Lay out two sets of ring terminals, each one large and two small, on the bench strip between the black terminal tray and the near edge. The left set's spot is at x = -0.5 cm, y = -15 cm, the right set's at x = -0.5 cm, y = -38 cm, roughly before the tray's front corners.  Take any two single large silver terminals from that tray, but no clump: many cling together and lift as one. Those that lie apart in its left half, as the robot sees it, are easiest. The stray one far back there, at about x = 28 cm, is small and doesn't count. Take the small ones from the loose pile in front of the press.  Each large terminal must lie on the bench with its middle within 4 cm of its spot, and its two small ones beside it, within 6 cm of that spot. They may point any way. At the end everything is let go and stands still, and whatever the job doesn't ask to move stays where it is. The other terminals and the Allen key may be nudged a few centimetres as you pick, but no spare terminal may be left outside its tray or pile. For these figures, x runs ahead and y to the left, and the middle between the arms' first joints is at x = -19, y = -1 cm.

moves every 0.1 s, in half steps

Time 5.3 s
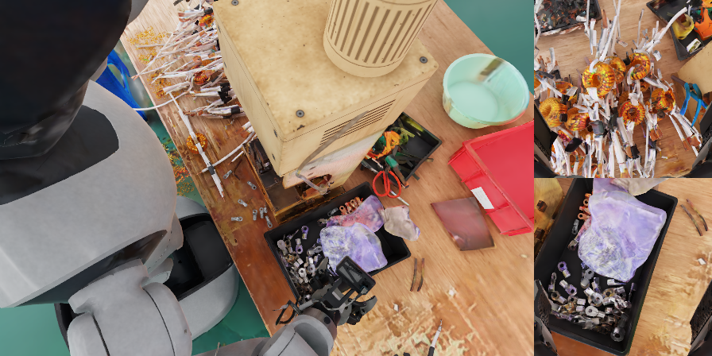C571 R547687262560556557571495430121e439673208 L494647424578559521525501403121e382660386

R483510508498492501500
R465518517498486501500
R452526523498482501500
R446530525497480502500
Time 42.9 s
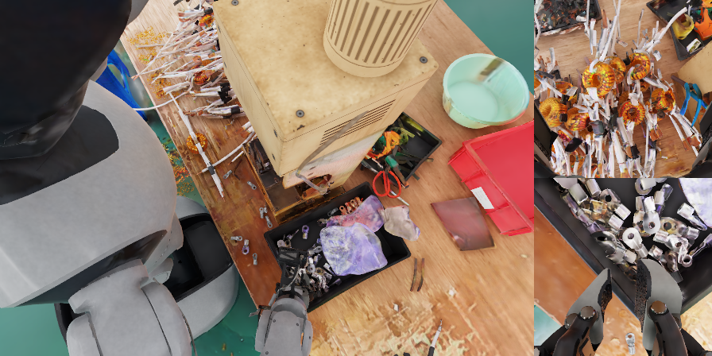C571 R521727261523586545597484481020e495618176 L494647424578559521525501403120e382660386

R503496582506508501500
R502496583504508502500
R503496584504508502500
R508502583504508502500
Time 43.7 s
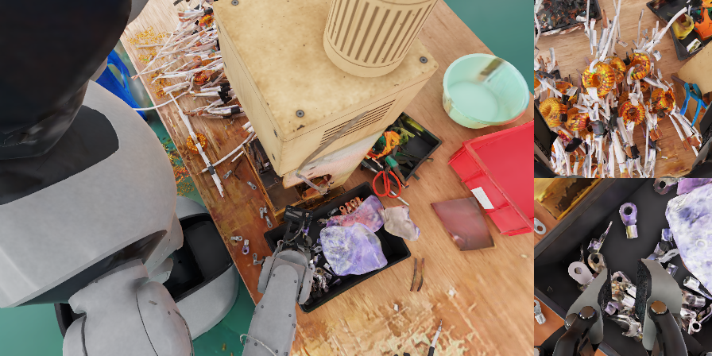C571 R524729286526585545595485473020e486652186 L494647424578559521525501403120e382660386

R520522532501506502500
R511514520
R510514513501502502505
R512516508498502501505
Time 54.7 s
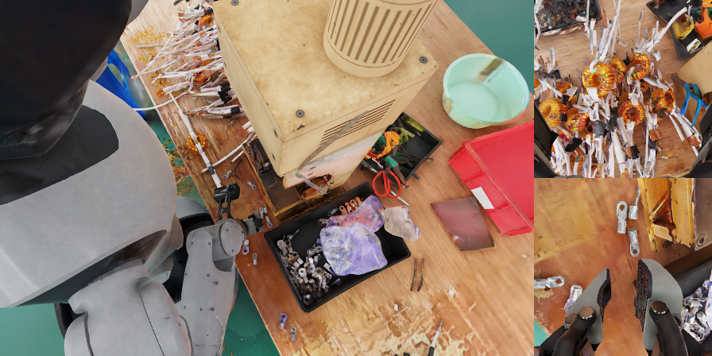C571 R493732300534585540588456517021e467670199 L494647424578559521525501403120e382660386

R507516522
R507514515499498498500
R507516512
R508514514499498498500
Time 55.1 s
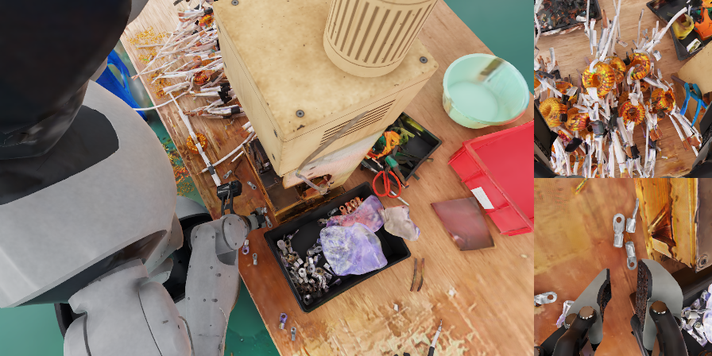C571 R494735303535585540587455519021e467672203 L494647424578559521525501403120e382660386

R507512512
R506510511500498497500
R505510506
R503510508499498498500
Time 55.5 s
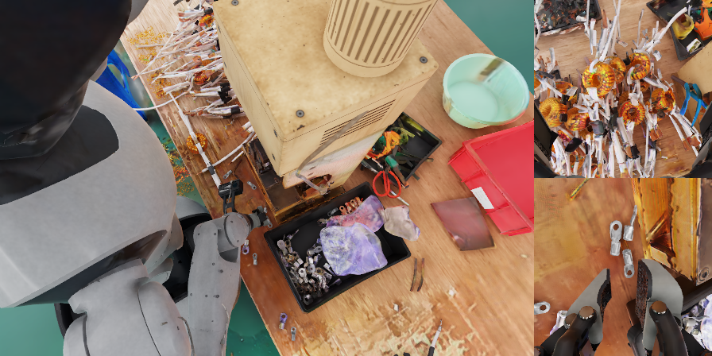C571 R496738304535585540587454521021e468673204 L494647424578559521525501403120e382660386

R505510509
R503506508
R502502503
hold
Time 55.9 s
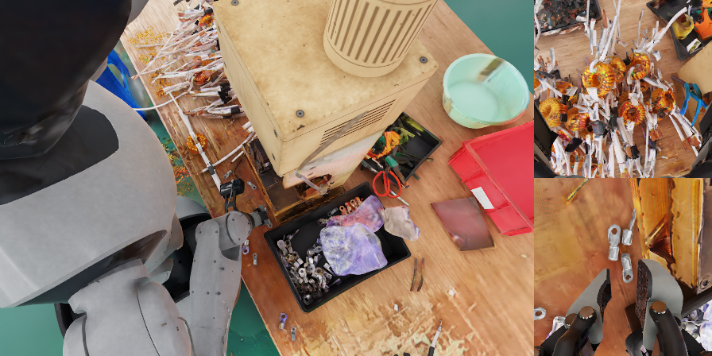C571 R496739305535585540586454521021e468674206 L494647424578559521525501403120e382660386

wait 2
R501514504
R503530510
R503536508
R501534504
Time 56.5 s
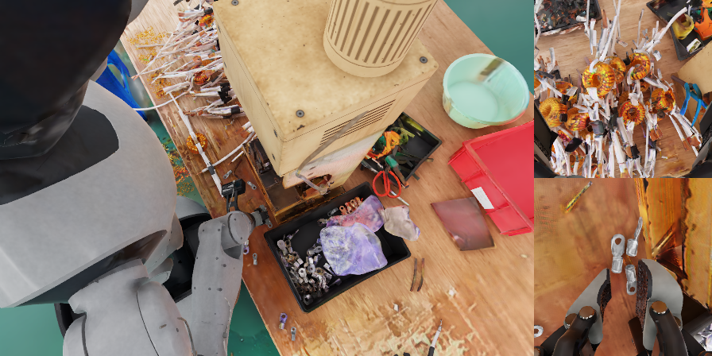C571 R497744307535585540586454521021e468675207 L494647424578559521525501403120e382660386

R501526502
R500518500
R500510500500498500491
R498506501500498500491
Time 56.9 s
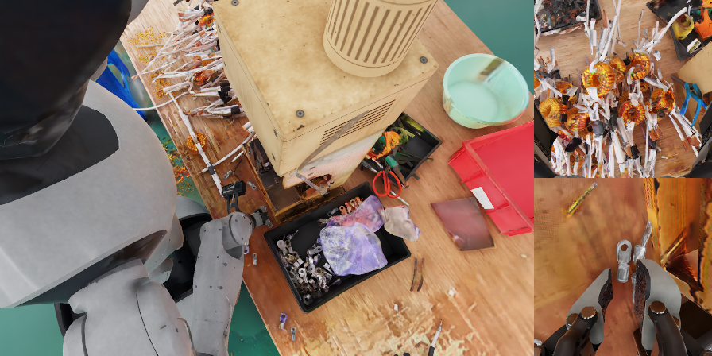C571 R497747307535585540586454521016e468675208 L494647424578559521525501403120e382660386

R499504498500500500483
R500502500500500500487
R499502498500500500492
R499502498500500500492
R499502498500500500492
R500488497
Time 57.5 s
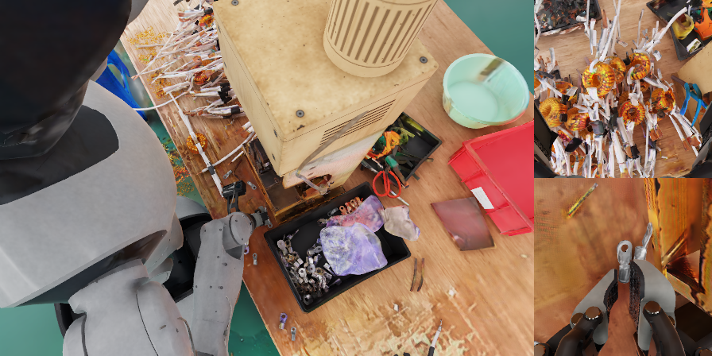C571 R497747307535584540586454522009e468675208 L494647424578559521525501403120e382660386

R500476497
R497458492
R494450487
R497466490
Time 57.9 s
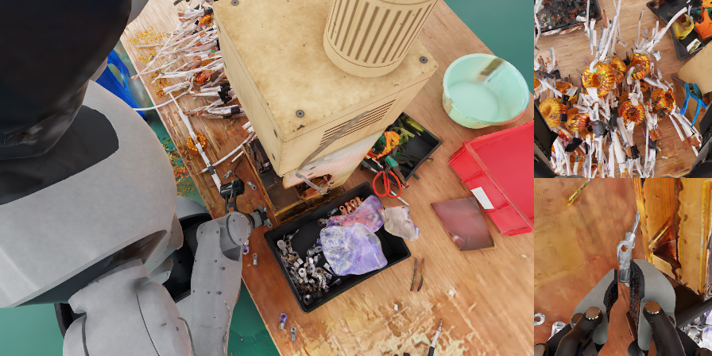C571 R496740305535584540586454522009e469674205 L494647424578559521525501403120e382660386

R500488497
hold
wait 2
R490480487500504500492
R479460476500506500492
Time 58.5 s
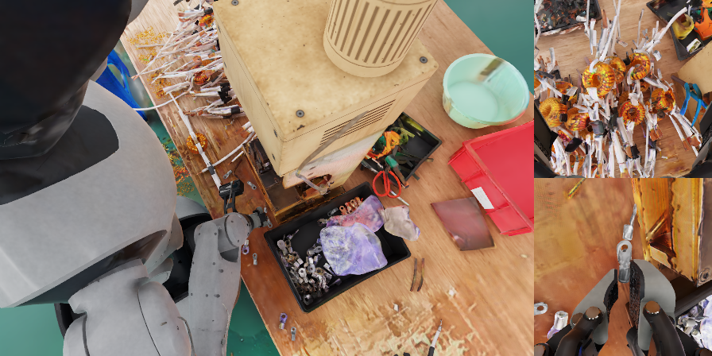C571 R495737303536585540586454520009e468673203 L494647424578559521525501403120e382660386

R472448461500508500492
R476448447500508500492
R486462437500508500492
R498476430500508500492
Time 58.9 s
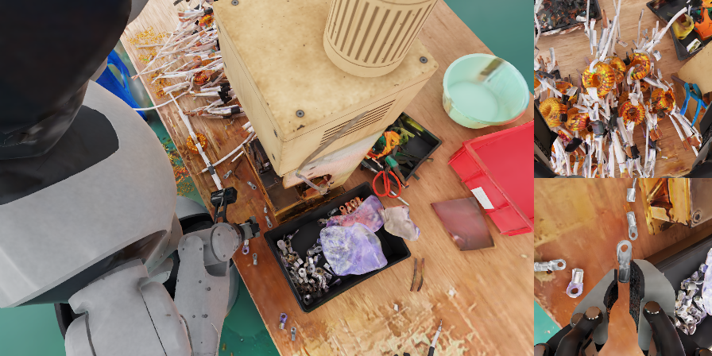C571 R492728293538584538588454515009e466667194 L494647424578559521525501403120e382660386

R510494426499506498492
R516504426497506500492e501444440
R520512425497508500492e503444446
R521512427500508500492
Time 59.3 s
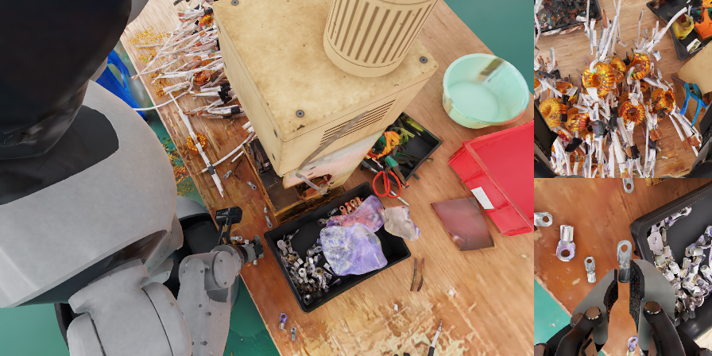C571 R495728280540584536588454509009e467656183 L494647424578559521525501403120e382660386

R521514427498506501492
R523514426497506500493
R524512427497506500492
R521514427497506500492
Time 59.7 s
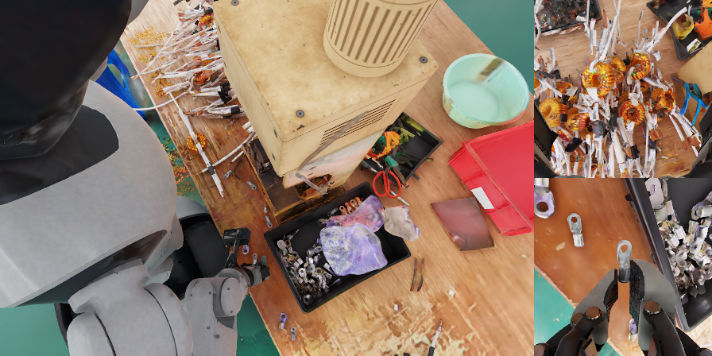C571 R499731266542584534589454504009e473644175 L494647424578559521525501403120e382660386

R523514426497506500493
R522516424497506500492
R522516424496506498493e532436485
R517518425497506500493e534440491
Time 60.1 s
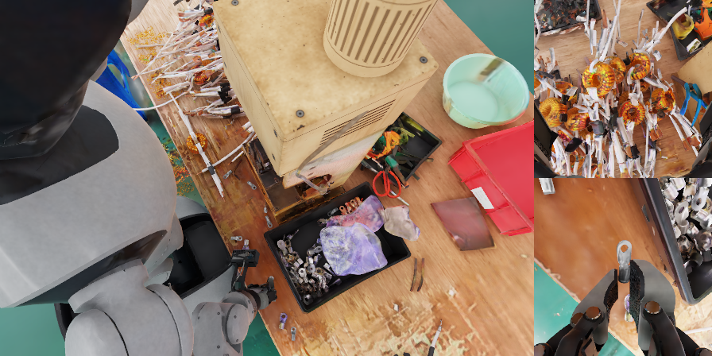C571 R504733252544584531589454499009e480631172 L494647424578559521525501403120e382660386

R513522426497506500493
R511524427497504500493
R504516453
R504520466496502501493
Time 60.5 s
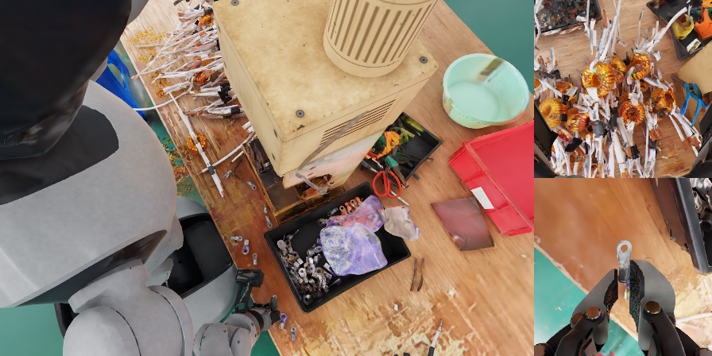C571 R506737241545584529589454497009e486623172 L494647424578559521525501403120e382660386

R503526472
R503528472500506500493
R500522477
R497520487
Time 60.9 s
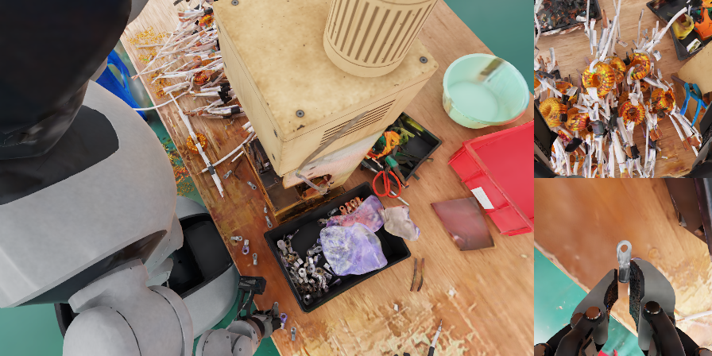C571 R507742236546585528589454495009e483625171 L494647424578559521525501403120e382660386

R498518494
R500516500
R501514502
R500512500
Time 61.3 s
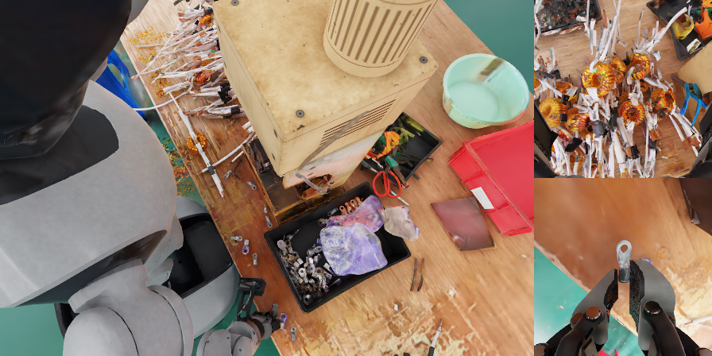C571 R506745236546585527589454495009e480627171 L494647424578559521525501403120e382660386

R500512500
R501512502
R501508502
R501502502500502500514
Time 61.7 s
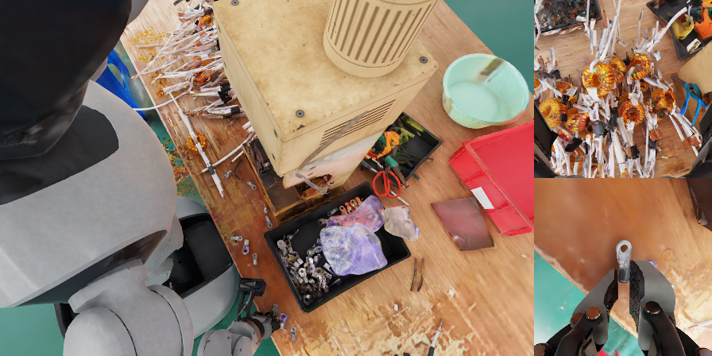C571 R506747236546585527589454494010e478629171 L494647424578559521525501403120e382660386

R501500502500502500509
R500500503502500499506
hold
hold
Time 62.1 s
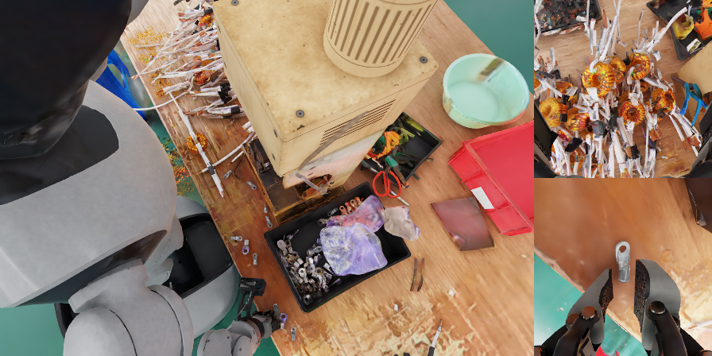C571 R506747236546584527588454494018e479629171 L494647424578559521525501403120e382660386

hold
hold
R502478499
R502456499
R505430491498498501522
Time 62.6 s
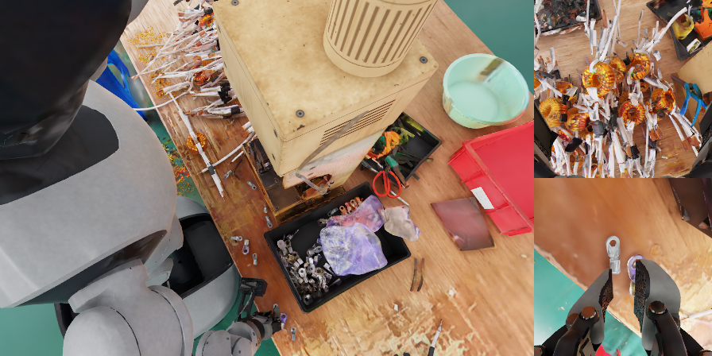C571 R507741235547584527588453491021e486622173 L494647424578559521525501403120e382660386

R508416478498496501522
R510420474498490501536
R511428463494488502524
R517456474494492499514
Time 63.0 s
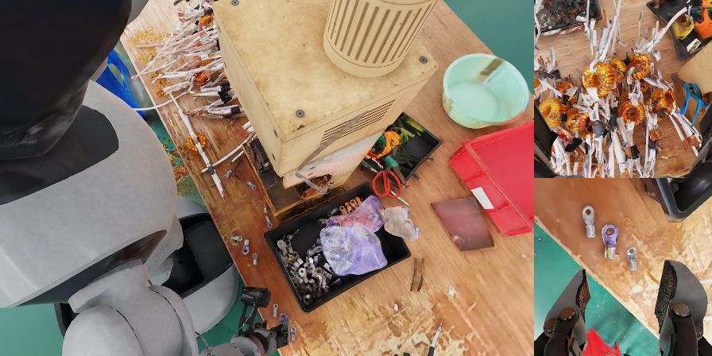C571 R509727230545585527589455493059e511602188 L494647424578559521525501403120e382660386

R512482493e501478504
Re493498491
R501498504
hold
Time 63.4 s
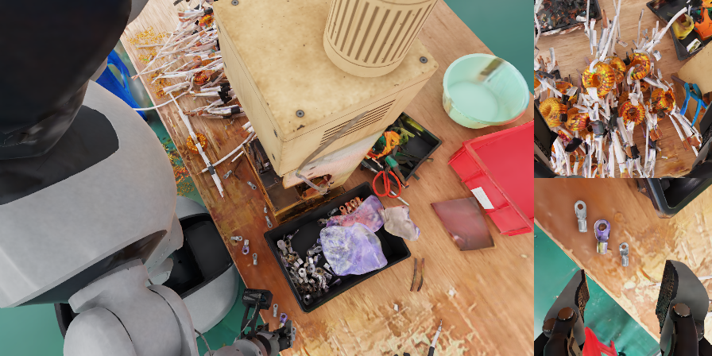C571 R510725229546585527589454494060e511599189 L494647424578559521525501403120e382660386

hold
hold
hold
hold
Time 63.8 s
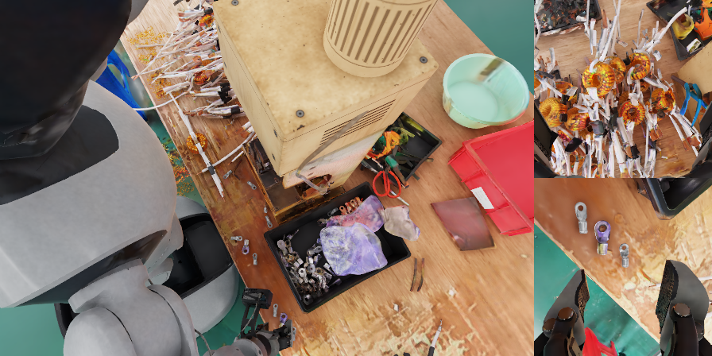C571 R510725229545585527589454494060e511599189 L494647424578559521525501403120e382660386

hold
hold
hold
hold
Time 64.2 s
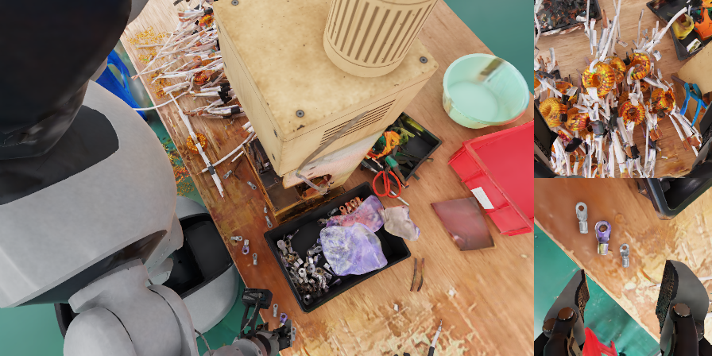C571 R510725229545585527589454494060e511599189 L494647424578559521525501403120e382660386

hold
hold
hold
hold
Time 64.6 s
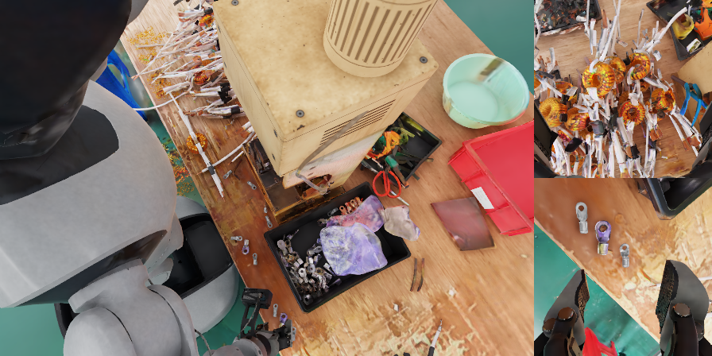C571 R510725229545585527589454494060e511599189 L494647424578559521525501403120e382660386

done
